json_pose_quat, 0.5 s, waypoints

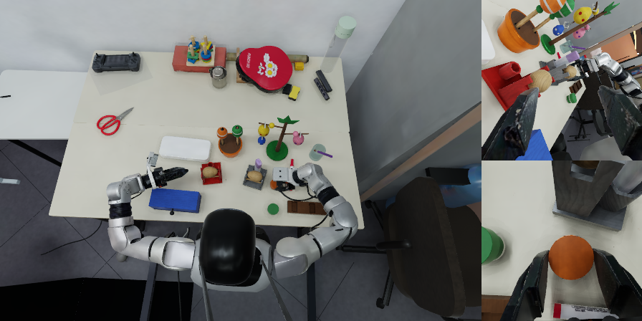R 275 -136 37, -3 58 -81, 100 6 0, 42. L 267 195 161, 43 -89 -17, -39 -35 85, 58. Camera -5 -18 1004, 35 2 -94, 6 -100 0
{"right": {"position": [0.275, -0.136, 0.037], "rotation": [0.224, -0.654, -0.691, -0.211], "gripper": 0.042}, "left": {"position": [0.267, 0.195, 0.161], "rotation": [0.568, 0.766, -0.029, 0.301], "gripper": 0.058}}

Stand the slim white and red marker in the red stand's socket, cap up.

{"right": {"position": [0.274, -0.135, 0.036], "rotation": [0.226, -0.653, -0.691, -0.212], "gripper": 0.056}, "left": {"position": [0.267, 0.196, 0.160], "rotation": [0.570, 0.763, -0.029, 0.303]}}
